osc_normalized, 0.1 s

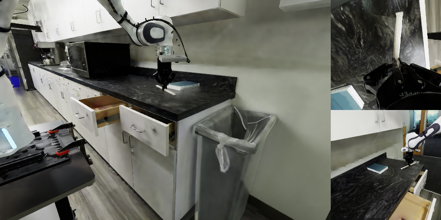R 664 -91 65, 2 1 -100, -96 29 -1, 9. Camera 87 -737 248, 63 70 -34, 74 -67 1

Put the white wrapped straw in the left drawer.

[0.002, -0.002, 0.000, 0.000, 0.000, 0.000, 0.80]
